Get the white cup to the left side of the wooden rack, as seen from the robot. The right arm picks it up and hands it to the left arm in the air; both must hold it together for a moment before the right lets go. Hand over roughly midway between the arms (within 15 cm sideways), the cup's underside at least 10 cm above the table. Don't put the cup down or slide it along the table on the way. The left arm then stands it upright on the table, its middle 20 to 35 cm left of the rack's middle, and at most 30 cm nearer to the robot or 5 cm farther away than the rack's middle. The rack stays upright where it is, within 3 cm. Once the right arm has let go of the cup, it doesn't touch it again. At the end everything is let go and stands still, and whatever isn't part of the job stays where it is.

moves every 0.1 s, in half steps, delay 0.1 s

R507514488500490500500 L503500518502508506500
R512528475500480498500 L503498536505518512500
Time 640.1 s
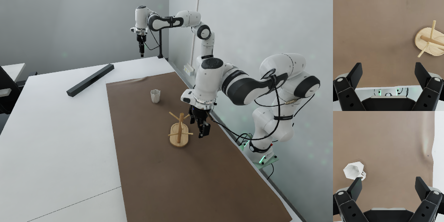C542 R445650591490600499479499598088e567606615 L530652384497600501470498595087e644605424

R519548459502466498500 L507498563509530519500
R524562448502456498500 L516498583510538525500
R528568442500450498500 L525496594512542529500
R534570442500448498500 L533496599512542533500
R536568443500446498492 L535496599512542533500
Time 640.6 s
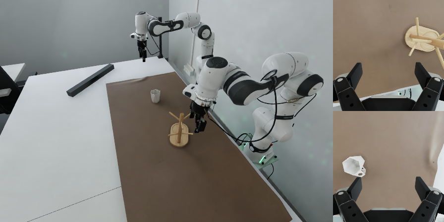C542 R447659583494600499460498591088e567606614 L529652395487599509489490599087e650605426

R540566443498446500492 L535498597512542533500
R542564443498446500488 L533500597512542533500
R544564445498448500495 L531502595514544533500
R546564447498448498491 L529502592514544533500
R546564447496448498495 L527502590514544533500
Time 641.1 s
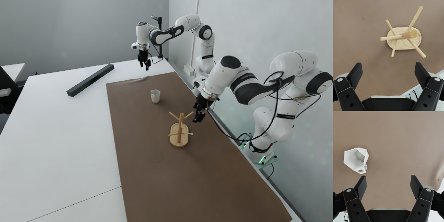C542 R452674572497600500431498572075e567606612 L532652414473594523521483596087e664605430

R544564447496446498491 L527500592514542533500
R542564447496446500495 L525500592514542533500
R538566449496448500491 L525500592514542533500
R536570449496448498495 L525500592514542533500
R534572450498448498491 L525500592513542535500
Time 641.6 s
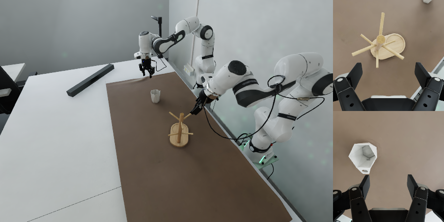C542 R458687562500600500412500547061e567606610 L533652430466586538550482585087e673606430

R530576450498448498495 L525500592515542535500
R526580452498448498492 L525500592516542533500
R523584456498448496500 L523500590516542533500
R519576467498452498500 L521500590516542533500
R512564477498460498500 L518502586514540533500
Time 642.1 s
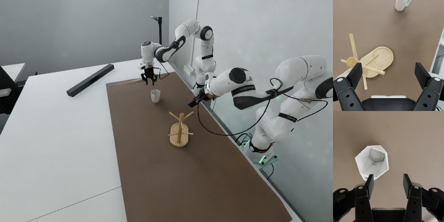C542 R463702554503600501402502518052e566607608 L535654447465576555574486566087e677607427

R507542486498472500500 L517500561512528525500
R503522492498482500500 L516500553510524523500
R502506494498488502500 L515498545510522521500
R502500496498492502500 L511498543510520521500
R500500496498494502500 L509498539511518519500
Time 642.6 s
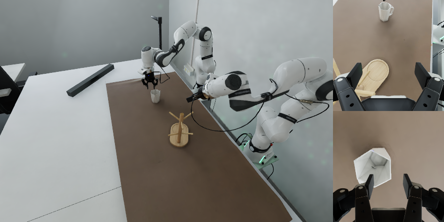C542 R464707553504600501400504508052e563608607 L536655457467569564585493551087e677607424

R500500496498494502500 L508498531509514515500
R502500496498494502500 L506498525507512513500
L502500522507510513500
L498502522507510513500
R504498502 L496504522507510513500
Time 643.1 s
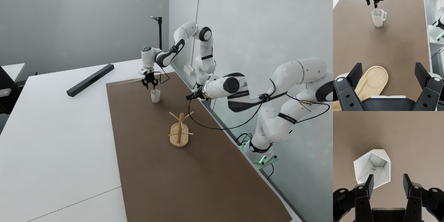C542 R464707552503600501400503505052e563608607 L536656462469565569590497544087e677607422

R502498504 L494506522507510513500
R502496504 L495504518507508511500
R502496504 L495502512506504506500
R502496502 L495498508506502504500
R504496502 L496496506504500504500
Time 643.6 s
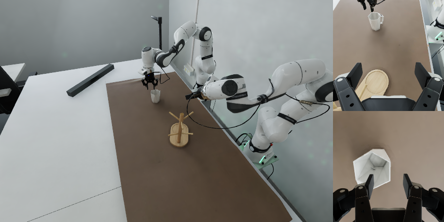C542 R464707553503600501400503505052e564608607 L536658464470564571591499540087e676607421

R504496500 L496494506504500504500
R504496500 L496494506504500504500
R504498500 L496496506504500504500
hold
hold
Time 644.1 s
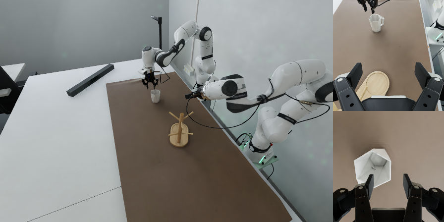C542 R464707553503600501400503505052e564607607 L536657465468562572591500541087e676607421

hold
hold
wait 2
R496522498
R494540496500502500500
R494552496
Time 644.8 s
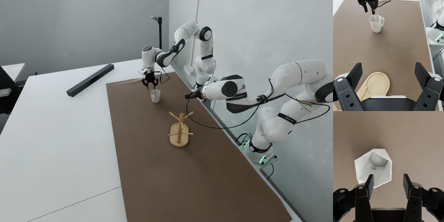C542 R464708553503600500400503505052e564607607 L536657465468562572591500541087e676607420

R492556495
R490552493
R488546493
R487538491
R487534491
